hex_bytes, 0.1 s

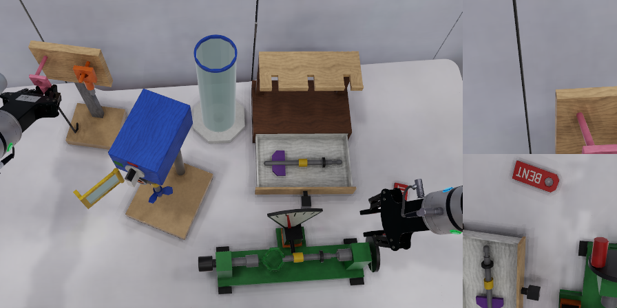R 220 762 210, -39 91 16, 12 22 -97, 27. L -306 717 420, 13 60 79, 99 -1 -15, 14. Camera 914, 0 92 39, 100 0 0

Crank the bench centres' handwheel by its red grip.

88E8488217FB7CA80C7B57FD8037F4800800800FFF
